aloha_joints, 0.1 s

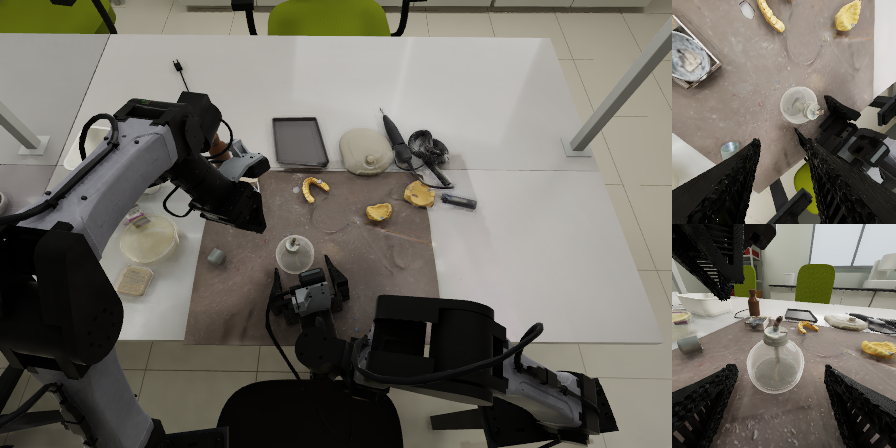R joints 71 139 52 77 62 8, 284 63 32, 99 16 -6, 16 -99 1, 92. L joints -15 115 97 -73 24 18, 347 144 109, -13 -39 -91, -52 -76 39, 51. Camera 9 33 714, 47 -5 -88, -12 -99 0
[-0.263, 2.015, 1.695, -1.271, 0.424, 0.306, 0.55, 1.247, 2.420, 0.912, 1.352, 1.080, 0.133, 0.98]

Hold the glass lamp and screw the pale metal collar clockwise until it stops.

[-0.312, 2.025, 1.786, -1.376, 0.341, -0.085, 0.54, 1.260, 2.421, 0.926, 1.349, 1.093, 0.129, 0.99]
